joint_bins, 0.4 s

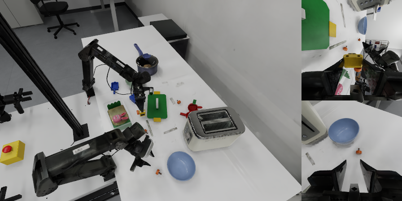R joints 11 48 35 -49 32 52, 210 -355 66, 48 -43 -77, -73 -68 -7, 37. L joints -40 107 74 -14 50 -48, 266 -95 101, -16 -87 -47, -10 -46 88, 54. Camera 123 -568 798, 24 58 -78, 92 -39 0

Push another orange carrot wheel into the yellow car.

121 135 125 134 138 129 114 128 128 128 128 128 128 40
